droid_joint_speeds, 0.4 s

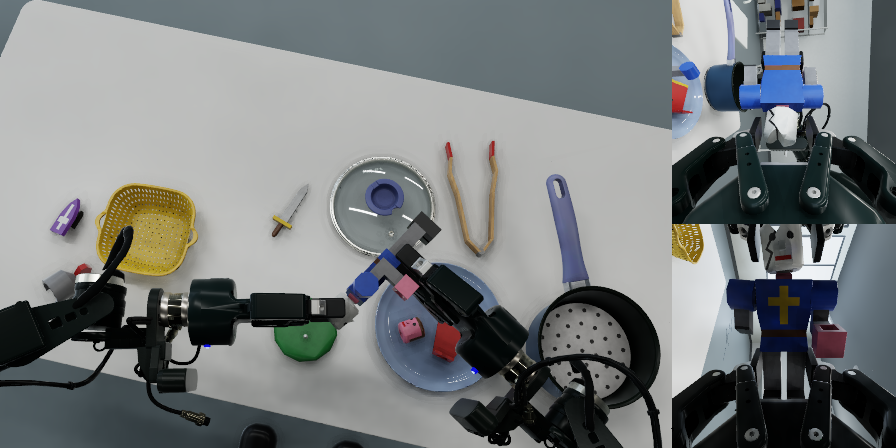R joints 13 -28 50 87 123 -25 -25, 387 -74 256, 53 84 9, -4 -8 100, 45. L joints -35 33 -24 -92 -133 29 20, 311 -6 260, 22 -97 -6, -5 -8 100, 50. Camera 205 -28 992, 27 5 -96, 19 -98 0

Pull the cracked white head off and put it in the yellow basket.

[0.00, 0.00, 0.00, 0.00, 0.00, 0.00, 0.00, 1.00, 0.01, 0.01, 0.00, 0.00, 0.00, -0.01, 0.00, 1.00]
